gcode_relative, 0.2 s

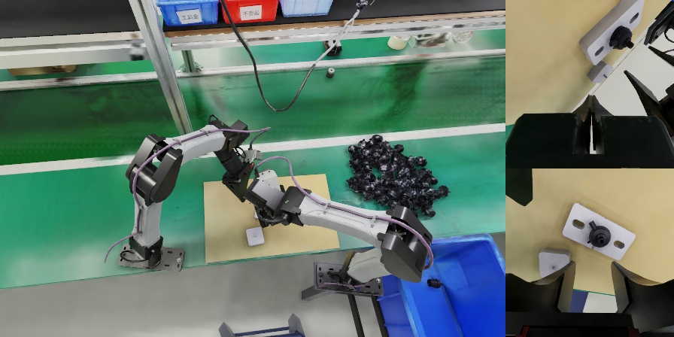R 155 -56 82, 42 14 -90, 44 -90 6, 50. L 207 42 80, -41 -53 -75, -26 -71 65, 0. Camera -149 -7 947, 47 3 -88, 10 -100 2

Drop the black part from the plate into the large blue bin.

T1 G91 G1 X19.4 Y-8.3 Z-5.2 A-1.0 B3.2 C4.7 S48.6
T2 G91 G1 X-8.9 Y24.4 Z8.1 A0.9 B-2.4 C-0.4 S0.0
